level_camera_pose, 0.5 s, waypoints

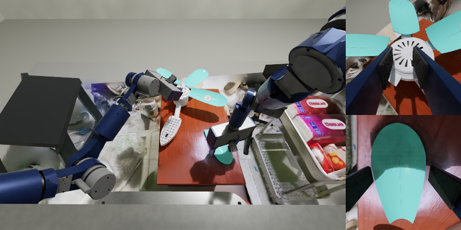R 206 620 322, 0 100 1, -95 0 -31, 86. L 25 528 600, 49 63 60, 70 12 -70, 28. Base. Camera 640, 0 77 63, 100 -1 0
R551655331500600501405500469086 L506632400549563560570512430028 B500500500

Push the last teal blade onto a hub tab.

L508633399549565559570511430029
